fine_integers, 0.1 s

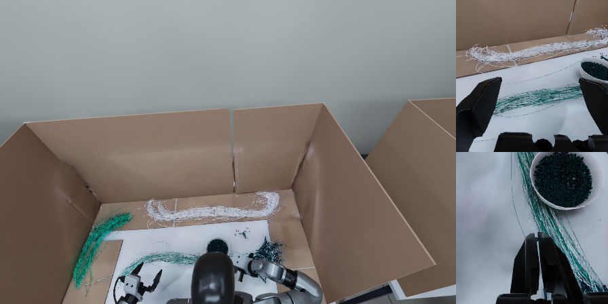R 179 -55 87, 23 61 -76, 94 -35 0, 2. L 156 288 179, 91 -33 -26, -33 -94 4, 82. Camera -67 -36 1089, 68 0 -73, -2 -100 -2
17904,-5487,8693,-21585,-14940,-8054,209,15633,28786,17915,22925,-3608,17499,8180

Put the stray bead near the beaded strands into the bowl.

20758,-3268,8546,-22065,-14427,-8094,0,15628,28789,17920,22929,-3613,17497,8180
